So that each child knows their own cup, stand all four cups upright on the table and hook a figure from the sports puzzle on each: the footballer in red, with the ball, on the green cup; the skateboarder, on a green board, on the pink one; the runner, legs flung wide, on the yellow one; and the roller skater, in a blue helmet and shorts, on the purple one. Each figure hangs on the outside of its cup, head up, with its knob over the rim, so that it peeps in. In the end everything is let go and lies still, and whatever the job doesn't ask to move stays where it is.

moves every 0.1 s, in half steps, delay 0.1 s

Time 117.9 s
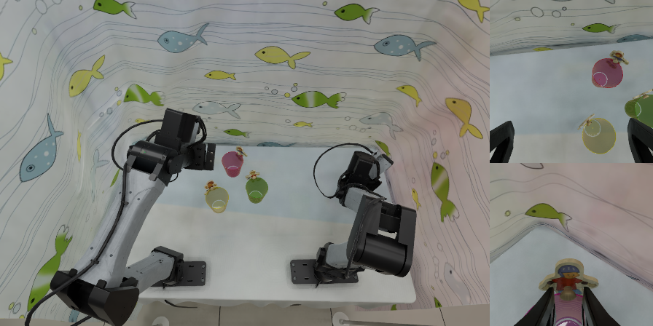C560 R616695354568550553561500421024 L474654346507581558599501486098

R476386504527490493500
R455372508516466496500
R438366514501444499500
R435356520490428499540
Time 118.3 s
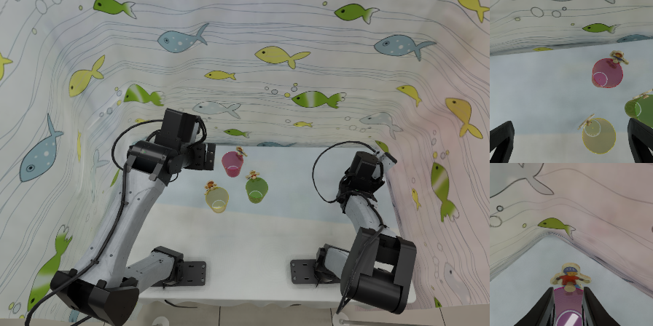C560 R611684351564548559567503426024 L474654346507581558599501486098

R436344521489422497540
R443354517483422500540
R446364514477422503535
R442374510476428507523
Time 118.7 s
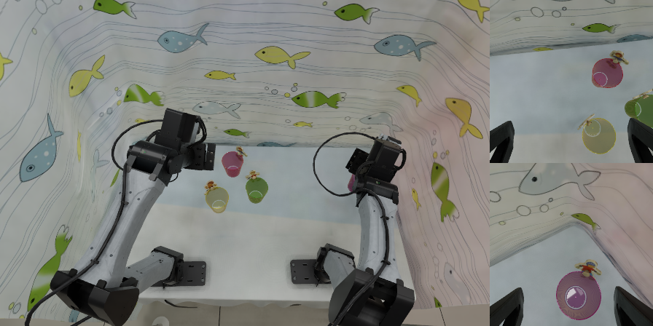C560 R603667349540563567587497451083 L474654346507581558599501486098

R435388505474434511506
R438424494479450513500
R451452487484464513500
R468470493493478507500
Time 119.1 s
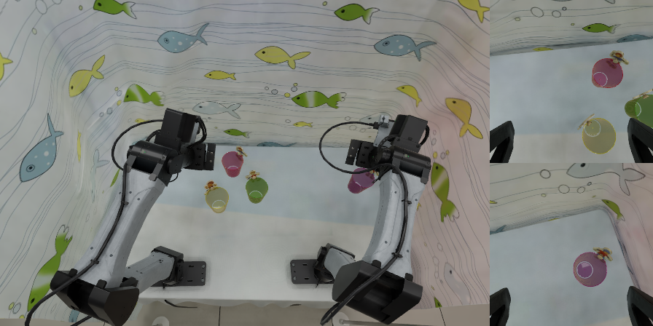C560 R595656347517579559597497475097 L474654346507581558599501486098

R484470504503486503500
R491468511508490500500
R491470508510492501500
R491472508510492501500
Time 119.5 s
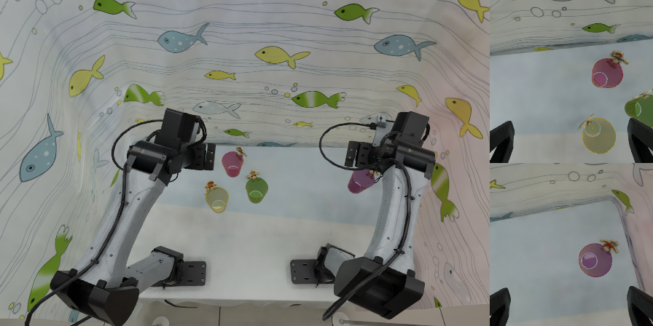C560 R593656345511583554598499481097 L474654346507581558599501486098

R493472507510492501500
R494476506508494500500
R497484503
R499492499
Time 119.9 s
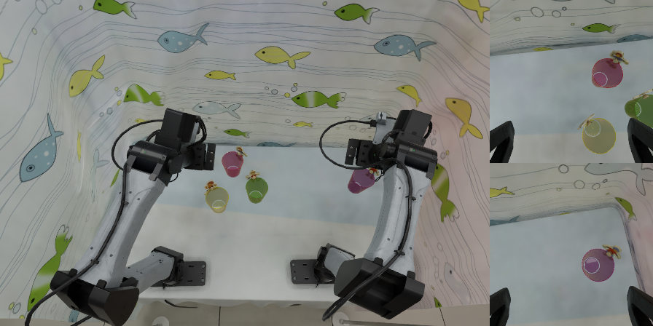C560 R592653346509582557599500484097 L474654346507581558599501486098

R500494497
R500496497
R500496497
R501496499
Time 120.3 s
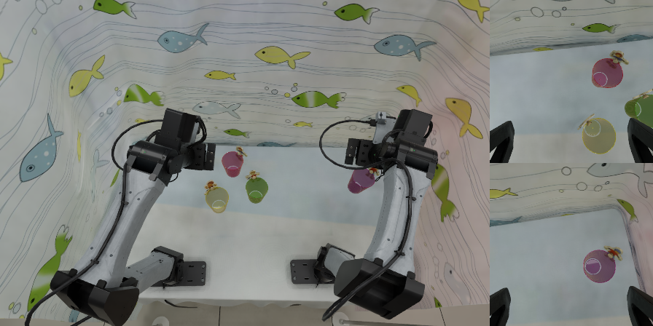C560 R591652346508581558599500486097 L474654346507581558599501486098

hold
hold
hold
hold
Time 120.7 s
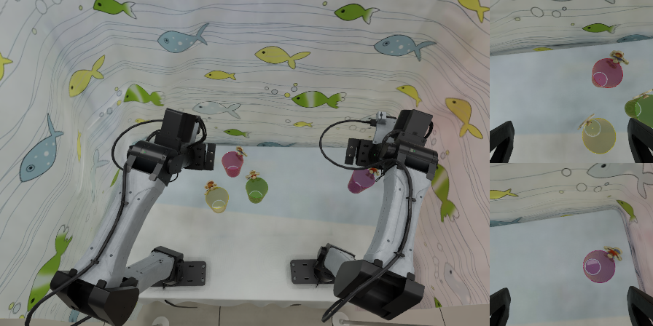C560 R591652346508581558599500486097 L474654346507581558599501486098

hold
hold
hold
hold
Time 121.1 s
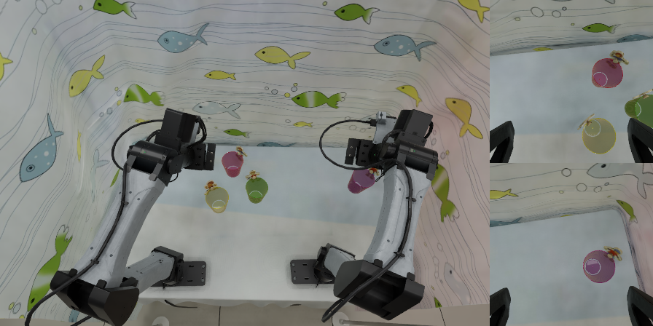C560 R591652346508581558599500486097 L474654346507581558599501486098

hold
hold
hold
hold
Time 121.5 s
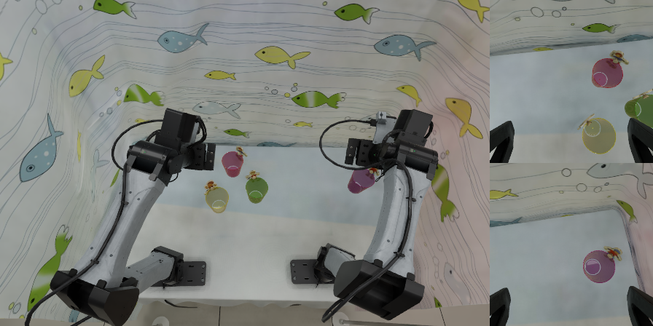C560 R591652346508581558599500486097 L474654346507581558599501486098

done
